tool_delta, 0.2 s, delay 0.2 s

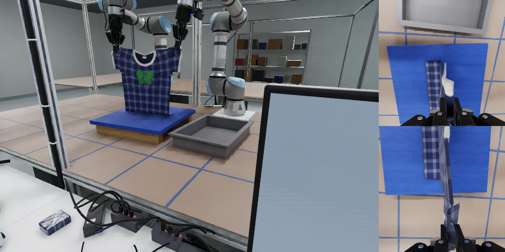R -414 -25 1300, -7 100 -6, -39 -8 -92, 12. L -58 -43 1150, -21 98 1, -38 -8 -92, 12. Camera 411, 0 31 95, 100 0 0

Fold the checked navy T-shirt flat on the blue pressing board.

R501528525498500500488 L505528524498501501488
